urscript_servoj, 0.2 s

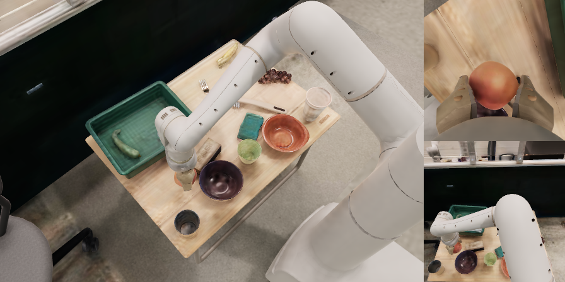R joints 14 56 65 82 -51 74 28, 500 226 82, 0 0 -100, 85 -53 0, 82. Camera 125 509 1088, 34 -38 -86, -74 -68 0
servoj([0.2500, 0.9838, 1.1343, 1.4301, -0.8892, 1.2934, 0.4814])
rq_move(106)

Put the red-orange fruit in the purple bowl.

servoj([0.2469, 0.9752, 1.1376, 1.4276, -0.8829, 1.2977, 0.4791])
rq_move(181)
